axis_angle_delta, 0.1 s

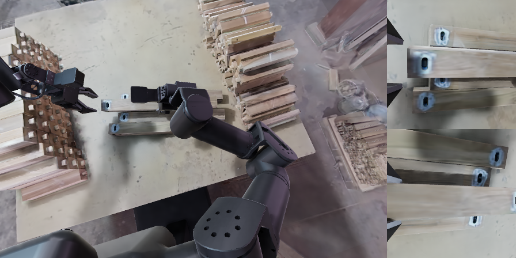R 439 -152 105, 33 36 -87, 94 -22 26, 45. L 494 90 133, -7 -35 -94, -97 23 -1, 51. Camera 149 -201 725, 24 -8 -97, -27 -96 1

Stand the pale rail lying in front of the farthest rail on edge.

right position: -1.6 0.2 0.0; rotation: -0.24 -0.97 0.00 8.6; gripper: 0.0
left position: -1.0 0.6 0.8; rotation: -1.00 0.06 0.03 1.4; gripper: 5.0
